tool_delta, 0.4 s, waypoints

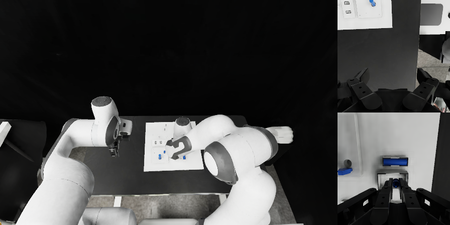R 90 1028 540, 1 100 -1, 5 -1 -100, 11. L -234 786 438, -1 100 -2, 1 -2 -100, 85. Camera 1093, 2 76 65, 100 -2 0

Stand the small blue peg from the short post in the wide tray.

R494493508500500499489
